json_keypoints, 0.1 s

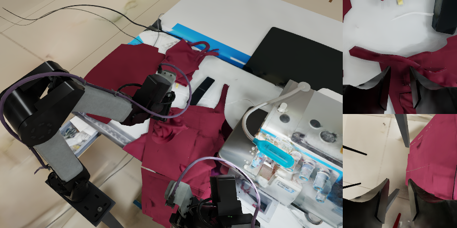R 97 -26 20, -27 73 -62, 96 21 -17, 34. L 366 225 29, 73 16 -67, 20 -98 -2, 35. Camera -17 -92 754, 45 32 -84, 58 -81 0
{"right": {"points": [129.9, -114.6, 94.3, 71.3, -32.2, 24.3, 123.6, -20.7, 15.1]}, "left": {"points": [278.5, 205.9, 108.5, 371.3, 198.5, 28.1, 360.6, 252.0, 29.3]}}

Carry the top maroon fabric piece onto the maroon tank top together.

{"right": {"points": [145.3, -111.4, 161.7, 97.3, -25.4, 87.9, 150.7, -13.6, 87.2]}, "left": {"points": [279.6, 216.4, 175.5, 371.7, 206.8, 94.3, 361.5, 261.0, 95.0]}}
